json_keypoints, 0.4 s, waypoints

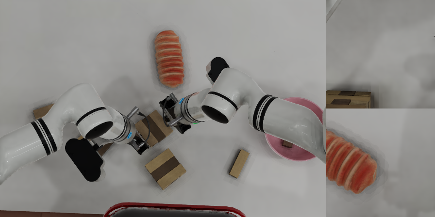R 346 12 34, 10 28 -95, -75 -61 -26, 0. L 293 77 31, 6 -21 -98, 76 64 -9, 0. Camera 104 15 1061, 25 1 -97, 4 -100 0
{"right": {"points": [334.4, -21.9, 148.3, 353.9, 18.0, 36.4, 338.9, 5.9, 31.3]}, "left": {"points": [285.9, 102.1, 148.6, 300.5, 83.7, 30.5, 285.2, 70.9, 32.3]}}

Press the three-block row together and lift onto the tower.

{"right": {"points": [301.8, -31.3, 206.2, 321.4, 9.5, 94.6, 306.6, -2.8, 89.3]}, "left": {"points": [255.9, 91.0, 206.2, 271.7, 71.9, 88.4, 256.4, 59.2, 90.1]}}
